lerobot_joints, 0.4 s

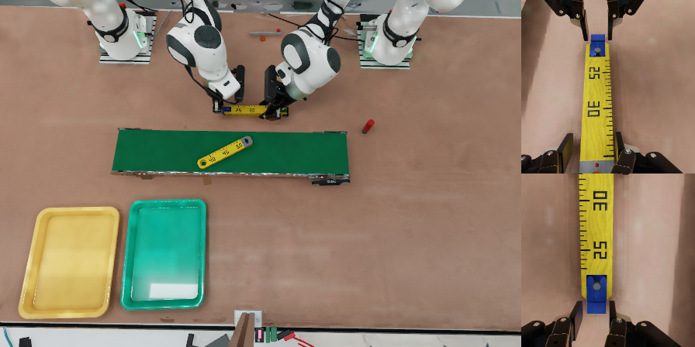R joints 61 16 -6 -139 -1 155 -33, 277 -124 33, 1 -1 -100, 100 0 1, 32. L joints -61 25 1 -130 -110 163 136, 280 32 18, 0 -57 -82, -100 1 0, 49. Camera 865 19 1036, -32 1 -95, -1 100 1
{"right_j1.pos": 61.5, "right_j2.pos": 16.4, "right_j3.pos": -6.2, "right_j4.pos": -139.1, "right_j5.pos": -1.3, "right_j6.pos": 155.0, "right_j7.pos": -33.3, "right_grip.pos": 36, "left_j1.pos": -61.4, "left_j2.pos": 25.1, "left_j3.pos": 1.2, "left_j4.pos": -129.5, "left_j5.pos": -110.0, "left_j6.pos": 162.6, "left_j7.pos": 136.0, "left_grip.pos": 55}

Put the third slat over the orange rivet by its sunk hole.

{"right_j1.pos": 60.7, "right_j2.pos": 8.0, "right_j3.pos": -7.0, "right_j4.pos": -137.8, "right_j5.pos": -2.0, "right_j6.pos": 145.0, "right_j7.pos": -36.1, "right_grip.pos": 68, "left_j1.pos": -59.9, "left_j2.pos": 15.5, "left_j3.pos": 1.1, "left_j4.pos": -137.4, "left_j5.pos": -103.2, "left_j6.pos": 162.4, "left_j7.pos": 130.2, "left_grip.pos": 56}
